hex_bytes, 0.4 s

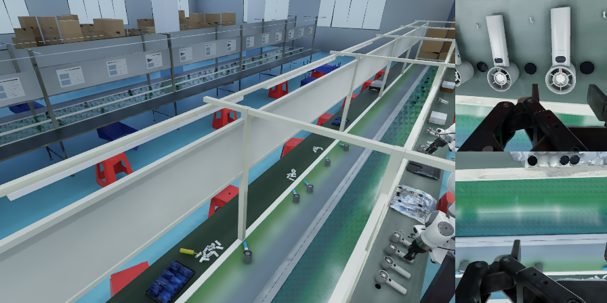R 1542 1057 1830, -36 89 27, -64 -2 -77, 88. L 1024 1267 1049, -1 94 35, -71 23 -66, 56. Camera 1449, 0 49 87, 100 0 0

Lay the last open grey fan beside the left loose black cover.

done
